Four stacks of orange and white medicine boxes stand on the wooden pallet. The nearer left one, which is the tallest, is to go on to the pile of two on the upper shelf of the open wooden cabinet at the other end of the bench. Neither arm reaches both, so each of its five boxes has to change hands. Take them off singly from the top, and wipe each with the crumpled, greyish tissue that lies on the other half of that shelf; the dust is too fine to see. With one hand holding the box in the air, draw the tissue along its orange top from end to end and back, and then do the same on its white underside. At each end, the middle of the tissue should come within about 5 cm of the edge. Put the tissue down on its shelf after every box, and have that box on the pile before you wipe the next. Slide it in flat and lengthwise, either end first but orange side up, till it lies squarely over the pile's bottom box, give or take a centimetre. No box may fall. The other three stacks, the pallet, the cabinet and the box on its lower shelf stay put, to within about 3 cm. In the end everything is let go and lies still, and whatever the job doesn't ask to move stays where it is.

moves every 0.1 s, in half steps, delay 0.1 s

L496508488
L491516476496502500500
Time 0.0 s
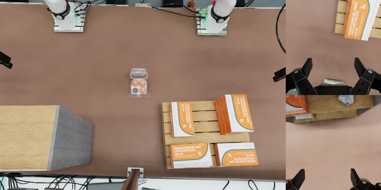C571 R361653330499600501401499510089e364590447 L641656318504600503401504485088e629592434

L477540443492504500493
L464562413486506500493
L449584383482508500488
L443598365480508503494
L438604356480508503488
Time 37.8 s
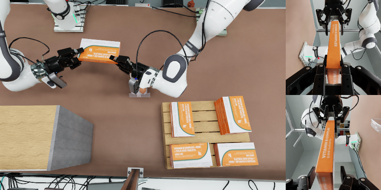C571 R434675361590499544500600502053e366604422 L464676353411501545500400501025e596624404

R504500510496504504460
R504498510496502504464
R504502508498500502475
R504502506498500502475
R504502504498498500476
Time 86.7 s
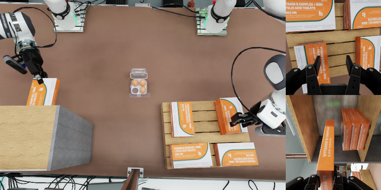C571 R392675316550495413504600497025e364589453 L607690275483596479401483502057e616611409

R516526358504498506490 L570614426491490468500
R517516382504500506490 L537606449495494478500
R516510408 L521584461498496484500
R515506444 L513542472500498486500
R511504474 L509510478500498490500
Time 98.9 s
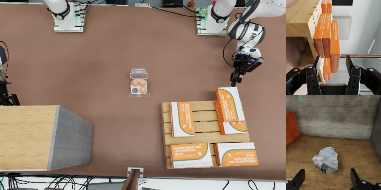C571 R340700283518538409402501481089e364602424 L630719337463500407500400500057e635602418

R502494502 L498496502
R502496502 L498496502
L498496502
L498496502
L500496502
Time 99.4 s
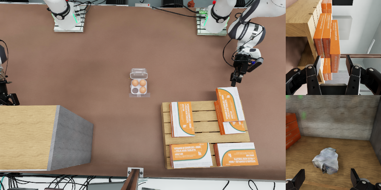C571 R340699284518537409402501481089e364601425 L629719337463500407500400500057e635602418

L500496502
L500496502
hold
hold
hold
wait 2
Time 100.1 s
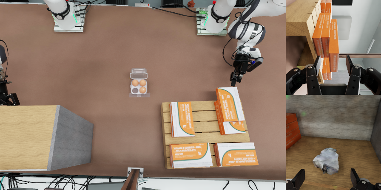C571 R341698284518537409402501481089e364602424 L629718337463499407500400501057e634601419

hold
R504504482 L498502486
R507506466 L491502472
R514510434 L479500445
R520516403 L466502419
R519524395 L462504417
R515532400 L466506423
R508534428506504500500 L481510446504502504500
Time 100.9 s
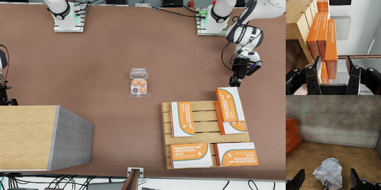C571 R344697275520535408402500479089e365605420 L625717329464498407498400502057e632601418

R501528452506504500500 L493514466506502506500
R495520470506504498500 L499518480506500506500
R493514480504504498500 L502520486506500506500
R494512484504504498500 L502520486506500506500
R494512486504504498500 L502520486506500506500
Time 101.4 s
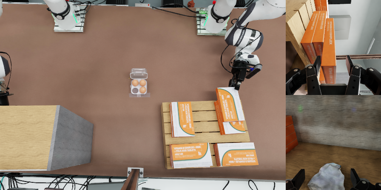C571 R345699269520535409402499479089e366609415 L623716325463498407498400502057e631601418

R494512486504504498460 L500518486504500504460
R498512490504502498460 L500516490502500502460
R500510492502500498460 L502514494502500502460
R500506496502500500460 L504512496502500500460
R498502500500500500460 L504506498500500500473
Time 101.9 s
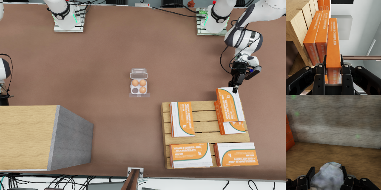C571 R345701267518537409402501481055e367611413 L623718324463500407500400500026e630602417

R498502504502498500460 L504502500500500500474
R498502506500498500460 L502502502500500500474
R500502506500498500460
R500502506
R502502506
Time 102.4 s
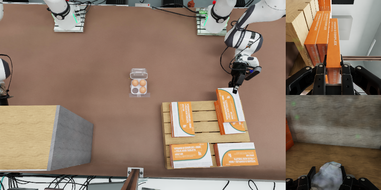C571 R344701267518537409402501481053e366611413 L623718323463500407500400500026e631603416

R502502506
R502500506
R502492510 L502486508
R502482516 L502472512
R503472542 L499432526
R502460568500496500490 L495390540
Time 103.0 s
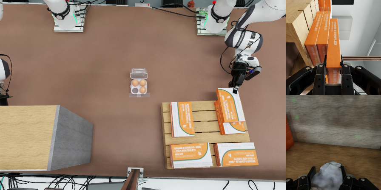C571 R344701267519537409402501480053e366610414 L624718323464500407500400500025e631601418

R503458600500494500490 L460354561498504500490
R505456620498490498490 L424326576496508502490
R507454634496488498490 L372338581494522502490
R508458640496488500490 L330366578494534502490
R516454642494486500490 L308400567496544502490
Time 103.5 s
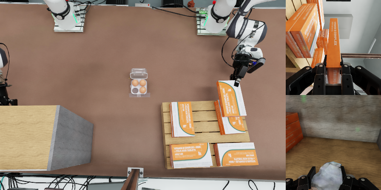C571 R343699282522539411403502477053e364602424 L615701329460501408500400498025e630591437

R528452639494484500490 L301428553496550500490
R557440631492478498490 L303444543496552500490
R581428622492474498490 L307452535496554500490
R607418609492470498490 L309452529498554498490
R623412599492468498490 L309454525498554498490
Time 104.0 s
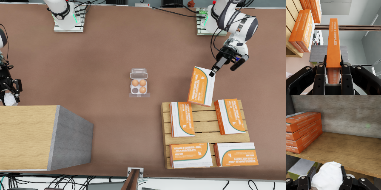C571 R350694304533539414406502465053e361593442 L580692337435500424501400499025e626588448

R634410593492468496490 L308456521498552498490
R636412591494468496490 L306462521498552498490
R632414589494470496490 L306470519498554498490
R628416589496470494490 L306474519498554498490
R626416589496470494490 L306476515498554498490
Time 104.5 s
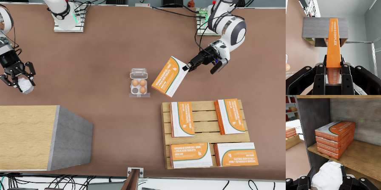C571 R376680320552538424417501444053e361588462 L542684342413499452502400499025e620589444

R624416589496470494490 L306476515498552498490
R624416589496470494490 L306474515496552496490
R624416589496470494490 L306474515496552496490
R624416589496470494490 L306472515496552498490
R622416589496470494490 L306472513496552498490
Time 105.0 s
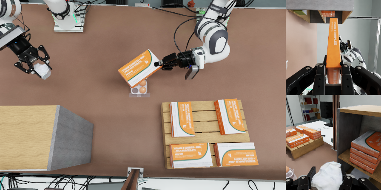C571 R398670332566537435430501429053e360587476 L511681346402499479501400498025e612594434

R622418589496472494490 L306472513496552498490
R620418587496472494490 L304474511496552498490
R612444579496474494490 L316474511494548498490
R604468569496478494490 L326474508494546498490
R579502552498486494490 L364478503494534498490
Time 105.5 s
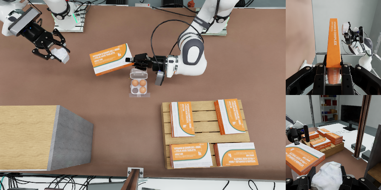C571 R423660348579536450446500416053e358588486 L476677351401499513501400497025e600606420

R561524534498492494490 L396480501494526500490
R543532519498498492490 L436482500494516500490
R532538505496502492490 L464480503494510500490
R526534495496504494490 L480478507494508500490
R524528491496504494490 L486474510494506498490
